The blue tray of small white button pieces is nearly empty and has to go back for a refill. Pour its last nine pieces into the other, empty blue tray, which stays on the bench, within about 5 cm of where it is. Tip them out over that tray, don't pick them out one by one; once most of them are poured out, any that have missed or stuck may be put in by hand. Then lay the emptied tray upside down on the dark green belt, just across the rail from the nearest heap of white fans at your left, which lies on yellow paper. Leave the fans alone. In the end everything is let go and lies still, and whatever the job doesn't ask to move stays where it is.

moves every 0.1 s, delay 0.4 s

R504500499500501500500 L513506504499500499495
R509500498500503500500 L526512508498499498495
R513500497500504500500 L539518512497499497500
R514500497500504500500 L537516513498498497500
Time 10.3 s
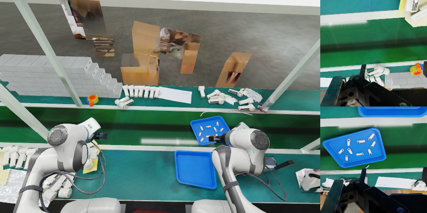C549 R591692355500588548400499501088e574651206 L416690357499587550400497502088e432652207

R517500496500505500500 L538518515497498496500
R518500496500505499500 L539518516497498495500
R520500495500506499500 L543519517497498495500
R518499496500505499500 L537516515498498496500
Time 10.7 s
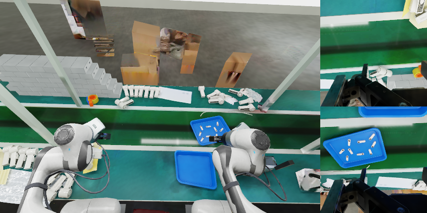C549 R592692355500588548400499502088e574651206 L422693358499588548400498501083e431651208

R519499496500506499500 L538517515497498496491
R519499495500506498500 L540518516497498495491
R521499495500506498500 L544519517497498495491
R519499496500506498500 L537515515498498495500
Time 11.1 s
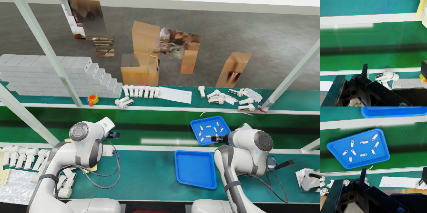C549 R596693354501588548400497506088e572651206 L434699362501589545400501500083e431646213

R519499496500506498500 L538515516497498495495
R520499496500506498500 L540514516497498495500
R521499496500507499500 L545515518496498495500
R519499496500506499500 L540511516497498495500
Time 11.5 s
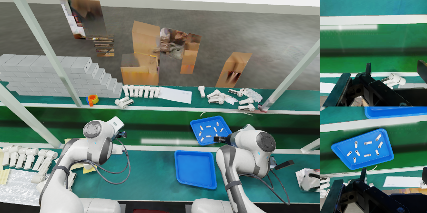C549 R599693353502588548400498509088e571651206 L443704365503590543400504499074e430641218

R520498497500506499500 L541512518497498495500
R520498497500507498500 L543513519496498495500
R522498497500507498500 L547515520496498494500
R519498497500507498500 L541512517496498495500
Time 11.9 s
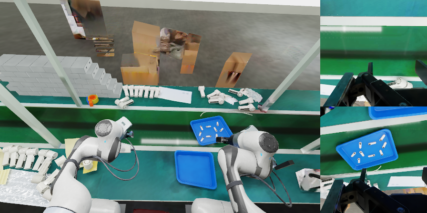C549 R603693352504588548401497513088e569651206 L455710368505591541400507497069e431636225

R520498497500507498500 L542514518496498495491
R521498498500507499500 L544514519496498495491
R523498498500507499500 L548516520496498494492
R520498498500506499500 L542513517497498495500
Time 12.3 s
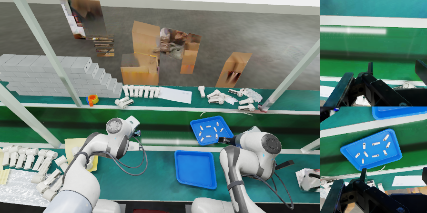C549 R606693351506588548401498517088e568651206 L465715372507592538401509496069e432632234

R521497498499506498500 L543514517497498494495
R521497498499507498500 L544515518496498494495
R523496498499507498500 L548516518496498494495
R521496498500507498500 L541513516496498495500
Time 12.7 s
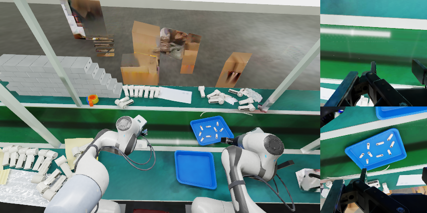C549 R610693350508588548402497521088e566651206 L475720375509593536401512494060e434628244

R522496498500507498500 L543514518496498494500
R522496498500507499500 L543515519496498495500
R523496497499507499500 L546517521497498495500
R521496498499506499500 L539514519497498496500
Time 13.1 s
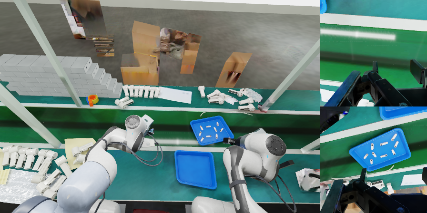C549 R613693350510588547403498524088e565650207 L486725378512594533401515493055e437625254

R521496498499507498500 L538515521497498496491
R522496498499507498500 L538516522497498497491
R523496498499507498500 L542517524497497497492
R521496498500506498500 L536514521498498497500
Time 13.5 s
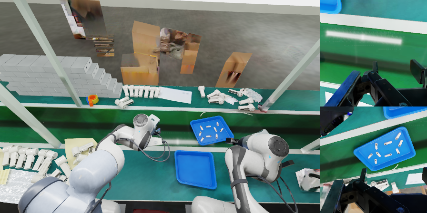C549 R617693349511588547404497528088e564650208 L498729381516594530402520491055e439624265

R522496498500507498500 L539515522498498496496
R522496497500507499500 L540516522498498496495
R523496497499507499500 L543517523497498496500
R521496497499506498500 L538514520497498497500
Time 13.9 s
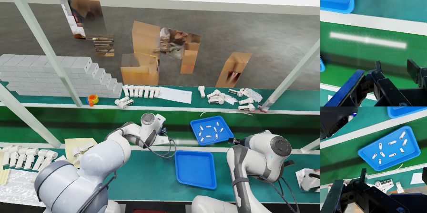C549 R620694348513588546405498531088e563649209 L507734384518594528403521489046e440625275

R522495498499507498500 L540515521497499496495
R522496497499507498500 L543516521497498496495
R523496497499508498500 L547518521497498496500
R521496497499507498500 L541515518498499496500
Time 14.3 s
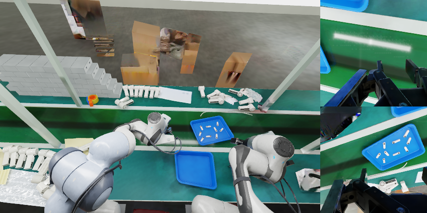C549 R624694347514588546406497535088e562648210 L518739388520595525404524487042e442627288

R522496497499507499500e502494506 L542517519498499496496
R522496497500507499500e503493507 L542518521498498496500
R524496497500507499500 L545519522498498497500
R520496498500506498500 L539515520498498497500
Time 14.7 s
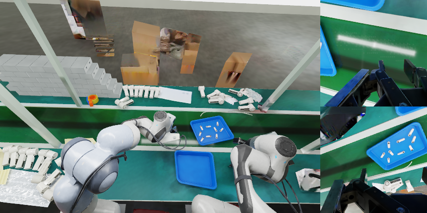C549 R627694347516588545408498538088e561647211 L527743391523595522405527485037e444631298

R521496497499506498500 L540516520498498497495
R522496497499507498500 L541517521498498497495
R523496496499507498500 L544519522498498497495
R521496497499506498500 L538516520498498498500
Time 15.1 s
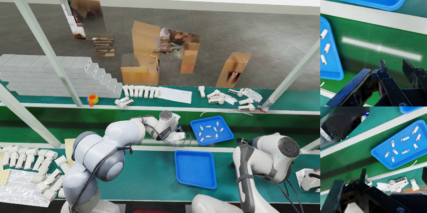C549 R631694346518588545409497542088e561646212 L540749395527594520406530483033e448637309

R522496497499507498500 L539517520
R522496497499507498500 L540518521498498499500
R524496496499507498500 L544518522
R521496496499506499500 L537515519
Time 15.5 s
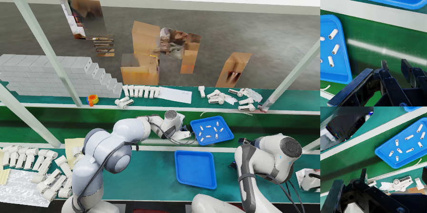C549 R634694345520588544411497545088e561645214 L549753398530594518407533481028e452643315

R522496496499507499500 L539517520
R522496496499507498500 L540518521
R523496496499507498500 L542518522
R521496497499506498500 L537516521
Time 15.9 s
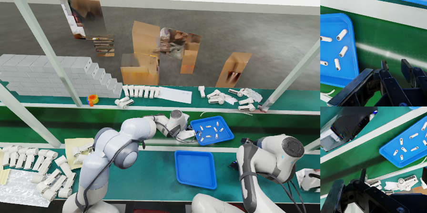C549 R638694345521588543413498549088e561644215 L560758402531594516408534480028e458650322

R520496497499506498500 L535515520
R519496497499506498500 L530513519
R518496497499506498500 L527511518
R516496497500505498500 L523508517
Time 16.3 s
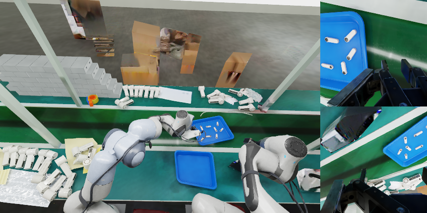C549 R642694344523588542415497552088e560642217 L571764405532594515408534480028e466660326

R515496497500505498500 L520507515
R514496497499504498500 L516505514
R513496497499504498500 L514504512
R513496498499504498500 L512504512
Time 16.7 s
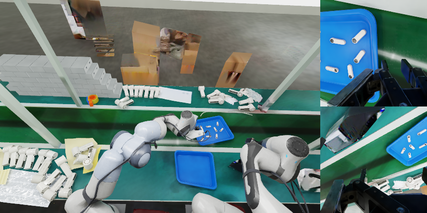C549 R644694343524588541416498554088e560641218 L578768408532594515408534480028e471668328

R513496498499504499500 L512503511
R513496498499504498500 L512504511
R513496498499504498500 L510503510
R512496498499504498500 L507502509
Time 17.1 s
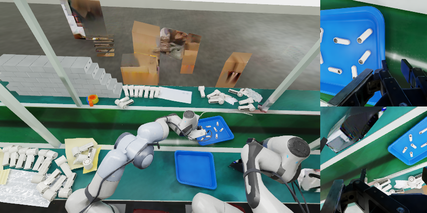C549 R646694343525588541417497555088e560641219 L583770410532594515408534480028e474673329

R511496498499504498500 L505501508
R510496498499503498500 L503499507
R510496498499503498500 L502499507
R508496499 L501499506
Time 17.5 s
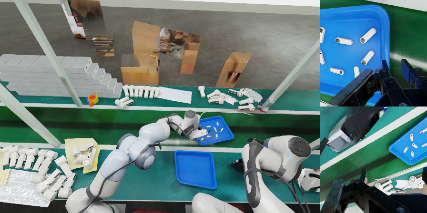C549 R646694343525588541417497556088e560640219 L585771410532594515408534480028e476676329

R505498500 L502499505
R503499500 L502500503
L501501502
hold
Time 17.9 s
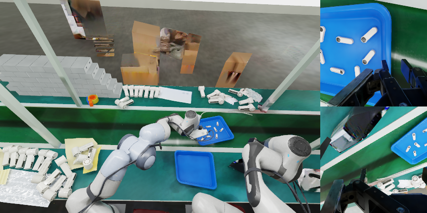C549 R648693343527588540418499558088e560640220 L585771412531594516408534479028e477678329

hold
hold
hold
hold
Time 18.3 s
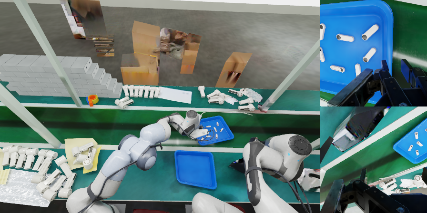C549 R649693343527588539419499558088e561639221 L586771412531594517408534479028e477679329

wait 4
L504509500
L508519501
L511528502
L513531503
L514529504
L512519505
L510514505
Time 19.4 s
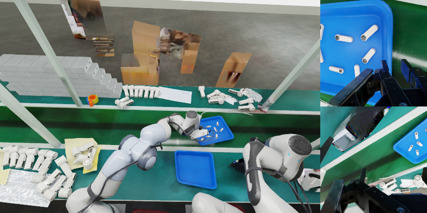C549 R649693343527588539419499558088e561639221 L586774412530594516408533479028e478681329

L508511505
L507510505
L506510504
L506511503
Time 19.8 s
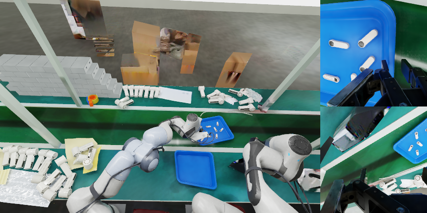C549 R649693343527588539419499558088e561639221 L589781412530594516408533479028e481688330

L506511503
L506511503
L505508503
L504505503
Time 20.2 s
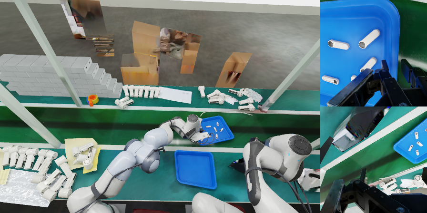C549 R649693343527588539419499558088e561639221 L590784413530594516408533478028e482692329

L503503502
L502501502
L502501501
hold
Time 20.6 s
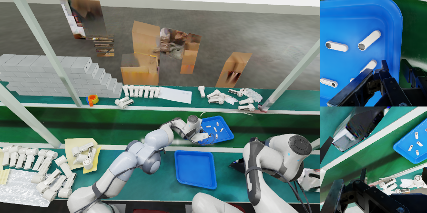C549 R649693343527588539419499558088e561639221 L591786413530594516408534478028e483694329

hold
hold
hold
hold
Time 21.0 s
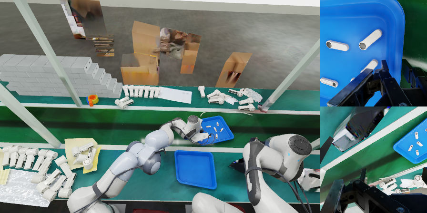C549 R649693343527588539419499558088e561639221 L592786414530594517408534478028e484696329

hold
L499500500499500499472
L499500499499500499472
L500500499499500499474
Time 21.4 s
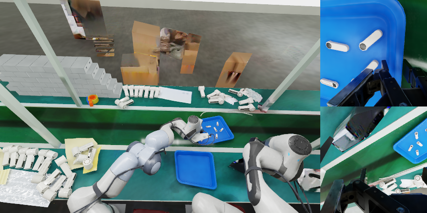C549 R649693343527588539419499558088e561639221 L592787414530594517408534479028e484696329

L500500499499500499489
L499500499499500499492
L499500499499500499492
L499500499499500499492
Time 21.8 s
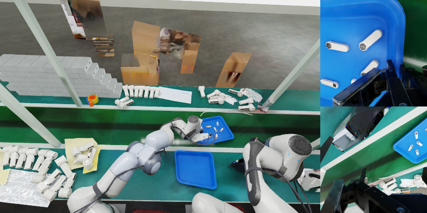C549 R649692343528588539419499558088e561639221 L592787414530594517408534479010e484696329

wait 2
L500501498
L500501497
L500491497
L500480497
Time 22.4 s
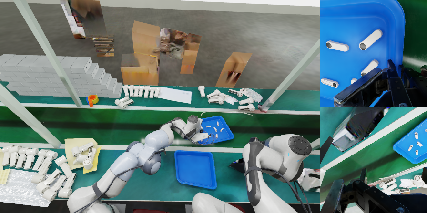C549 R649693343527588539419499558088e560640220 L592786414531594517408534479008e484696329

L500463497
L498449497
L496437497
L494431496500500501493
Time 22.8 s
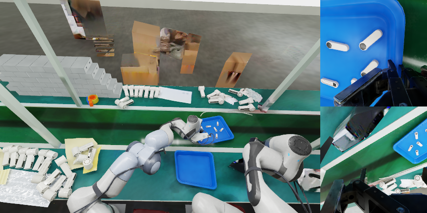C549 R649693343527588539419499558088e560640220 L592786414532593516409535479008e483695329

L492429495
L491430493
L492448493
L493467494
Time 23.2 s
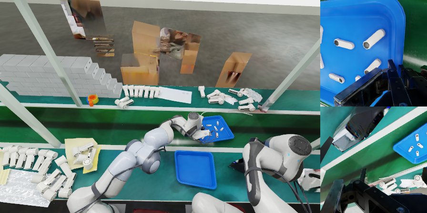C549 R649693343527588539419499558088e560640220 L593775415533593517409536479007e482690329

L495483494
L497492495
L498494496
L499491498
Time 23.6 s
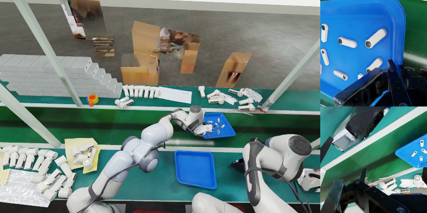C549 R649693343527588539419499558088e560640220 L591758415533593517409536479007e480681328

L499489499
L499490500
L499493500
L499498500
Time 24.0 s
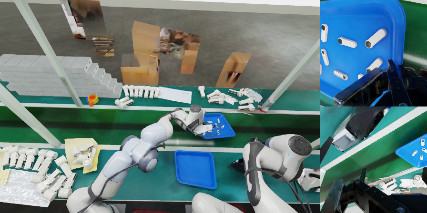C549 R649693343527588539419499558088e560640220 L591758413532593516409535479007e479678327

hold
L500503500
L500502500
hold
